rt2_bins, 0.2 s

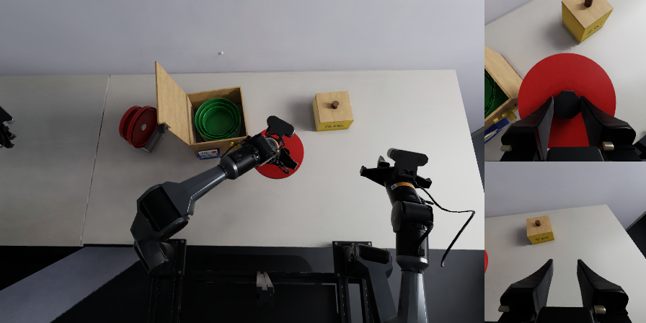R 244 -351 253, 74 -16 -65, -21 -98 1, 36. L 308 -56 173, 37 -27 -89, -54 -84 3, 41. Camera -1 1 1031, 30 5 -95, 1 -100 -5

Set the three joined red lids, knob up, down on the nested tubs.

0 128 128 128 128 128 128 161 146 142 138 128 126 134 255
